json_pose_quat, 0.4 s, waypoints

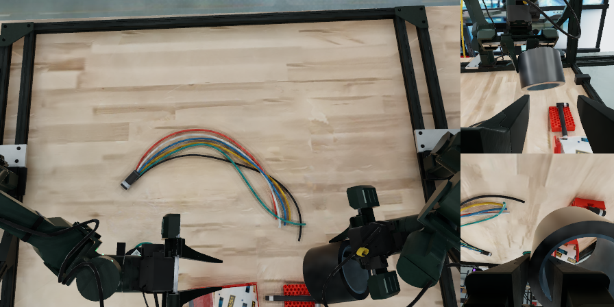R -166 -203 120, -5 69 -72, -99 -13 -5, 16. L -209 17 191, -5 -98 -18, -100 5 -3, 37. Camera -234 -5 953, 29 -1 -96, -4 -100 0
{"right": {"position": [-0.166, -0.203, 0.120], "rotation": [0.266, -0.702, 0.605, 0.265], "gripper": 0.016}, "left": {"position": [-0.209, 0.017, 0.191], "rotation": [0.457, 0.520, -0.564, 0.450], "gripper": 0.037}}

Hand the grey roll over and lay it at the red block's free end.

{"right": {"position": [-0.192, -0.250, 0.091], "rotation": [0.103, -0.769, 0.623, 0.103], "gripper": 0.000}, "left": {"gripper": 0.038}}
